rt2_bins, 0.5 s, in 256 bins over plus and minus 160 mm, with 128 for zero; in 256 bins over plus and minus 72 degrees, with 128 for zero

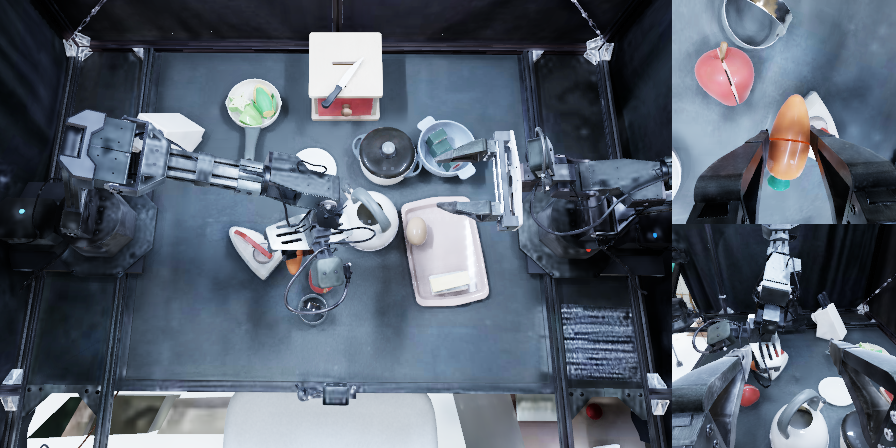R -4 -162 296, 0 100 -1, 100 0 2, 64. L -71 76 91, -25 28 -93, -26 90 34, 33. Camera -291 1 1058, 28 0 -96, 0 -100 0

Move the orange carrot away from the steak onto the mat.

0 128 128 128 128 128 128 0 125 129 129 128 128 127 255
